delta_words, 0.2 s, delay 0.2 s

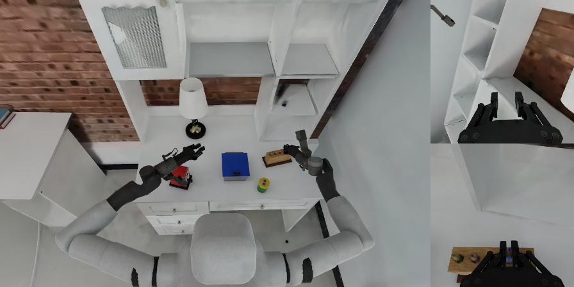R 395 1070 724, -22 55 81, 96 0 26, 7. L -58 884 591, 77 9 63, -62 34 71, 25. Camera 1195, 1 82 57, 100 -1 0

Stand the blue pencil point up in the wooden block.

R down 14 tipaway 0 close 7 L right 0 open 1
